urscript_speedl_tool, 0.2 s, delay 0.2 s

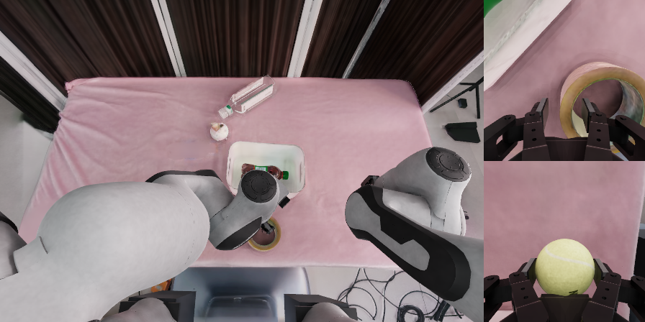R 333 721 166, 0 100 0, -4 0 -100, 61. L 29 795 153, 0 100 0, 66 0 -75, 38. Camera 849, -1 92 40, 100 1 0

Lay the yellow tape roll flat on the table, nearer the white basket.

speedl(in_tool([-0.100, 0.023, 0.007, 0.00, 0.00, 0.00]), a=5) # right
rq_move(193) # right
speedl(in_tool([-0.019, 0.008, -0.022, -0.25, 0.29, 0.56]), a=5) # left
rq_move(175) # left
